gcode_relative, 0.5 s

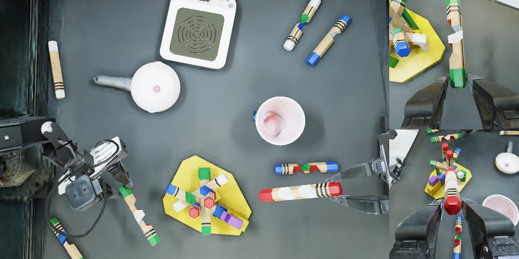R -48 -196 259, -15 84 -53, 99 17 0, 22. L -67 189 92, -57 -48 -67, -56 82 -11, 21. Camera 7 -5 863, 7 6 -100, 0 -100 -6

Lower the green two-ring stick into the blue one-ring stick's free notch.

T1 G91 G1 X4.3 Y15.9 Z0.3 A-5.0 B-5.8 C2.8 S0.0
T2 G91 G1 X5.5 Y1.2 Z8.0 A-5.5 B-2.5 C3.1 S0.0
